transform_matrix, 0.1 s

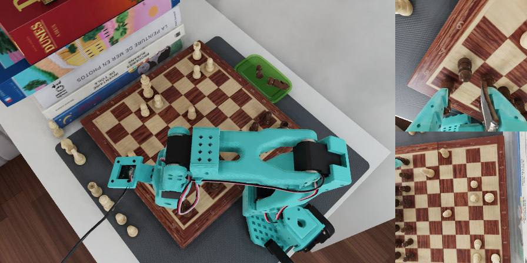R 115 108 75, 9 7 -99, 65 -76 0, 18. Camera -26 180 559, 34 -29 -89, -64 -77 1
matrix: 0.753 0.652 0.093 0.115 0.648 -0.758 0.073 0.108 0.118 0.005 -0.993 0.075; gripper: 0.018

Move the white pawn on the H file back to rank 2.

matrix: 0.753 0.651 0.099 0.118 0.646 -0.759 0.080 0.108 0.127 0.004 -0.992 0.075
